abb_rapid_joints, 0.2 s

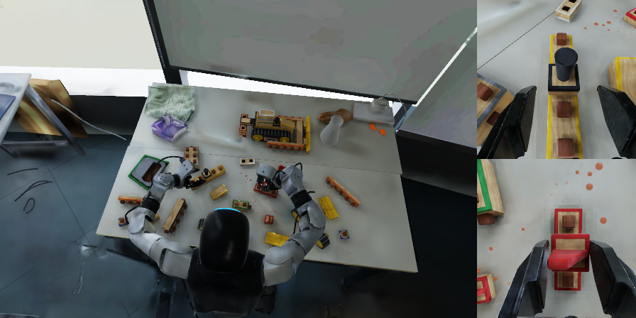R joints -65 -49 46 15 16 46 70, 351 -115 57, 15 47 -87, 95 -31 0, 31. L joints -43 59 -35 20 -47 16 -47, 375 148 61, 49 -70 -52, -82 -58 1, 51. Camera -153 -39 1107, 51 3 -86, 7 -100 0
T_ROB_R: MoveAbsJ [-65.3,-48.9,46.2,14.7,15.7,45.9,70.1], vmax, fine, tool0;
T_ROB_R: g_MoveTo 30.7;
T_ROB_L: MoveAbsJ [-43.1,59.2,-34.5,19.7,-46.5,15.8,-46.7], vmax, fine, tool0;
T_ROB_L: g_MoveTo 51.3;

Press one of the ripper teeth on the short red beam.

T_ROB_R: MoveAbsJ [-64.9,-49.4,45.9,14.9,15.9,45.8,70.3], vmax, fine, tool0;
T_ROB_R: g_MoveTo 0.0;
T_ROB_L: g_MoveTo 51.1;
